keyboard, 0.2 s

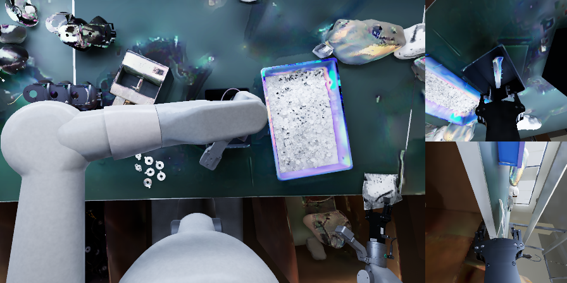R 625 860 -223, 24 31 92, 7 -95 30, 69. L 95 762 66, 3 100 9, -90 -1 44, 45. Camera 877, 6 100 -1, 100 -6 0

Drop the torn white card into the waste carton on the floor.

R> w2 x40
